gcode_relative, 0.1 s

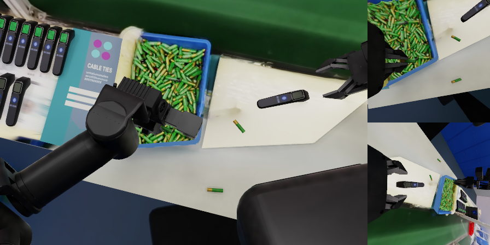R 377 -296 126, 0 72 -70, 100 0 0, 61. L 349 150 98, -6 -9 -99, -83 56 0, 10. Camera 152 117 941, 22 -4 -97, -18 -98 0

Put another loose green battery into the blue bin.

T1 G91 G1 X0.0 Y0.0 Z0.0 A0.0 B0.0 C0.0 S61.7
T2 G91 G1 X9.3 Y5.7 Z-7.9 A0.0 B0.0 C0.0 S0.0
